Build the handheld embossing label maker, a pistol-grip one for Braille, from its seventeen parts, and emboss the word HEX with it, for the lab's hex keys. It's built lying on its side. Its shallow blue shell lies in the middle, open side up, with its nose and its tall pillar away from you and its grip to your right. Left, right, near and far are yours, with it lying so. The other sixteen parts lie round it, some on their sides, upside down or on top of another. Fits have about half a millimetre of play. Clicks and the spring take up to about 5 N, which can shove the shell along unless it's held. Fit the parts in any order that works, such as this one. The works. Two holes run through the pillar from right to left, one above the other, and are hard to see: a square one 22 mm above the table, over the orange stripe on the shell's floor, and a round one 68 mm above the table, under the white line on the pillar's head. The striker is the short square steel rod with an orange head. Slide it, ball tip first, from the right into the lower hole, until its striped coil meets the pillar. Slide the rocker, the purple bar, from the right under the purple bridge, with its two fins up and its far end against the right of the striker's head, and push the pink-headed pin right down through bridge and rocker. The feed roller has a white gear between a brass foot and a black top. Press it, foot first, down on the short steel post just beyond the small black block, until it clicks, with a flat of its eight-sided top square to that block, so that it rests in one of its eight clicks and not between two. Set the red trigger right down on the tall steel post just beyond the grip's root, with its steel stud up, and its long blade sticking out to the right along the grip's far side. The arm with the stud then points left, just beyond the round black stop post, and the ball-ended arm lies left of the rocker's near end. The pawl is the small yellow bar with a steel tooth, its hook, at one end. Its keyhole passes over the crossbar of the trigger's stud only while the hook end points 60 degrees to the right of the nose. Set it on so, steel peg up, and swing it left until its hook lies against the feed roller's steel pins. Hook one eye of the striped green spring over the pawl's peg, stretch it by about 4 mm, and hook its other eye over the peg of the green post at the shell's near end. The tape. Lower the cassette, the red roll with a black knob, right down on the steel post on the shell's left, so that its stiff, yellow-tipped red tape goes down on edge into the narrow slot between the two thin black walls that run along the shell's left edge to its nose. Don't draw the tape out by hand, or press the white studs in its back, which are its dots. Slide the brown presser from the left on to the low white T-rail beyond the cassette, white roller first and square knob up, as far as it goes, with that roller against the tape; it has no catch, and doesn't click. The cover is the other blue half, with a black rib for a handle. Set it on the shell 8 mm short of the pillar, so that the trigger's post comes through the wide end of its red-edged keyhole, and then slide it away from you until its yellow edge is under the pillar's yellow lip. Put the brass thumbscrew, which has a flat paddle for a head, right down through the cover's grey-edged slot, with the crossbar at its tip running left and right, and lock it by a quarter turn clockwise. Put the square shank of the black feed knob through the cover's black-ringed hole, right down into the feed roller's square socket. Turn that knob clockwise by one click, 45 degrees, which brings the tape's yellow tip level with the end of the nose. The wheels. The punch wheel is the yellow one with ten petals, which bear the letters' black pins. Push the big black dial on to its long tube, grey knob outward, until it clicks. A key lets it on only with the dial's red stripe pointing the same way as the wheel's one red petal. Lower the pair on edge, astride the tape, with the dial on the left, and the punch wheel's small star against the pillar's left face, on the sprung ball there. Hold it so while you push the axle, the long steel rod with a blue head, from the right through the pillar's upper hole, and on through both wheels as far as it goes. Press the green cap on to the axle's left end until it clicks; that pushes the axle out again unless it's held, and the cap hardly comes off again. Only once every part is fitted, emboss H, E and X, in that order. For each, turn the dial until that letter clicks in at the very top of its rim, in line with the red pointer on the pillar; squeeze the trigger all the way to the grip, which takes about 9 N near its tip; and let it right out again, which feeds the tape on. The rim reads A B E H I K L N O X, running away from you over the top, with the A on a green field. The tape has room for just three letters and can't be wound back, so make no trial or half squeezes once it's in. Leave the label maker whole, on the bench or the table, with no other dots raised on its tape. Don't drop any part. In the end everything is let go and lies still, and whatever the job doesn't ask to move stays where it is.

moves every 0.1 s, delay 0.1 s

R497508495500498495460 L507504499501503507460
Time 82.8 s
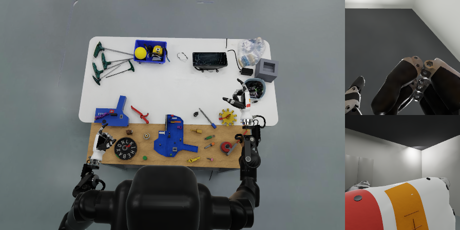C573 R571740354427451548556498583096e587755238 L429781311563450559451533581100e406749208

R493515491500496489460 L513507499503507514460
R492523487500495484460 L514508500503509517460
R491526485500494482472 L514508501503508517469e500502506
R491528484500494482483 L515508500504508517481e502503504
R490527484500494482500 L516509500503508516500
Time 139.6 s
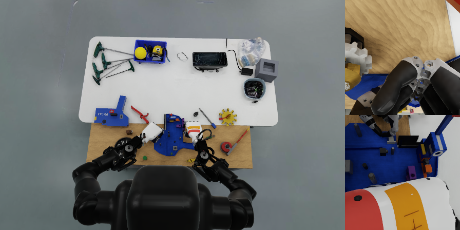C573 R520815323437575517508485599012e582757240 L488826315551585488551481584000e412750257

R500506500 L497506495
R500504500 L497506495
Re497502496 L497506495
Re497502496 L497506495
L497506495
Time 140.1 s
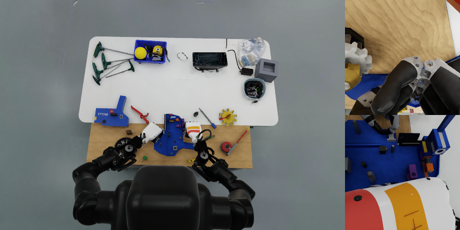C573 R520817323437575517508484598012e581758239 L488826315551585488551481584000e412750257

L497506495
L497506495
L497506495
L497506495
L497506495
R500500499 L497506495
R497500499 L497506495
R495500499 L497506495
R494501499 L497506495
R496502500 L497506495
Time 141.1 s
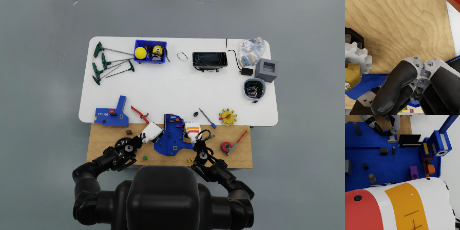C573 R519817323436575517508485599012e580758239 L488826315551585488551481584000e412750257

R496501501 L497506495
R496499501 L497506495
R495499500 L497506495
R493499500 L497506495
R493499501 L497506495
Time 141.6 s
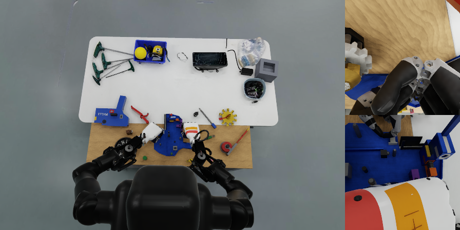C573 R517818323437576517508485599012e578759239 L488826315551585488551481584000e412750257

R495499501 L497506495
R496499501 L497506495
R497499500 L497506495
L497506495
L497506495
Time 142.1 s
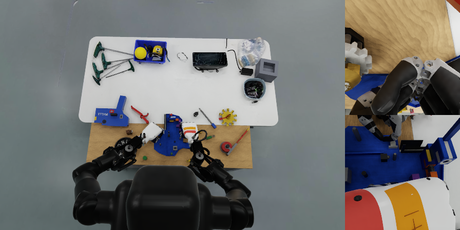C573 R515818323437576517508485599012e577759240 L488826315551585488551481584000e412750257

Re503498504 L497506495
Re503498504 L497506495
R501499501 L497506495
L497506495
L497506495
L497506495
L497506495
L497506495
R501500501 L497506495
R501500502 L497506495
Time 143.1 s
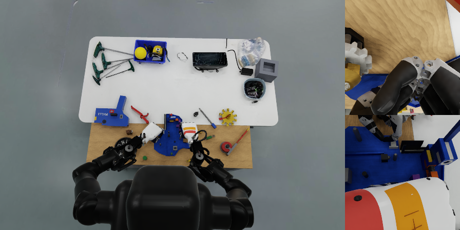C573 R515818322437576516508485599012e577759241 L488826315551585488551481584000e412750257

R501500502 L497506495
L497506495
L497506495
L497506495
L497506495
L497506495
L497506495
L497506495
R500500499 L497506495
L497506495
L497506495
L497506495
L497506495
L497506495
L496506495
L496506495
L497506495
L497506495
R499500500500499501520 L496506495
R499500500500500501520 L496506495
R499500500500500500513 L497506495
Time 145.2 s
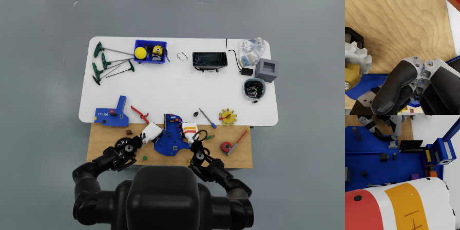C573 R515818323436575517507484598015e578759241 L488826315551585488551481584000e412750257

R500502499 L497506495
R500501499 L496506495
L496506495
L497506495
R500491500 L497506495
R500482500 L496506495
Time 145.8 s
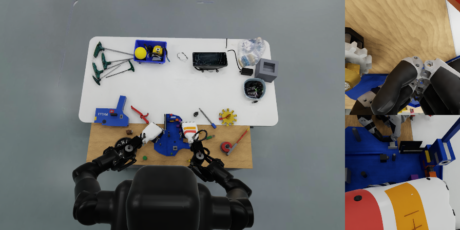C573 R515817323436575516507485599019e578759240 L488826315551585488551481584000e412750257

R512479492499502500511 L496506495
R522481484498503500511 L497506495
R520491485498502500507 L497506495
R521497484499502500500e509499473 L496506495
R527501479498503500500e509499466 L496506495
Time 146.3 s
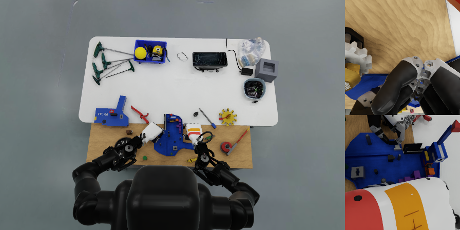C573 R521809318436575517510486599026e585756236 L488826315551585488551481584000e412750257

R531503473496504500500 L497506495
R520502483497503499500 L497506495
R520502484498503499500 L496506495
R524501480498503500500e508493471 L496506495
R531503475497503500500e510489466 L497506495
